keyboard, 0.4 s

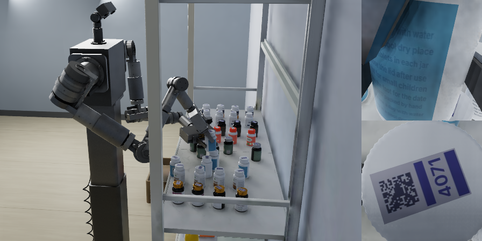R 133 685 1660, 55 84 5, 9 0 -100, 63. L 133 724 1666, 47 13 -88, -88 -1 -47, 51. Camera 867, 0 34 94, 100 0 0

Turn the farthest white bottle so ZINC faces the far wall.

R> f1 s2 x28 L> x10
